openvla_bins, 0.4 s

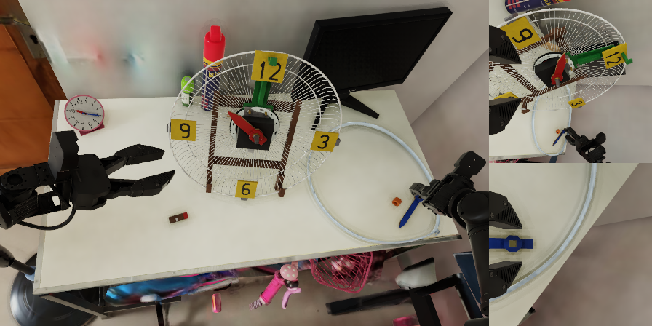R 541 102 1021, 21 10 97, 75 62 -22, 44. L -162 5 673, 74 -20 64, 50 80 -34, 45. Camera 893, 14 -46 -87

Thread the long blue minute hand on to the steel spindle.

129 129 135 128 128 128 104 128 128 128 128 128 128 107
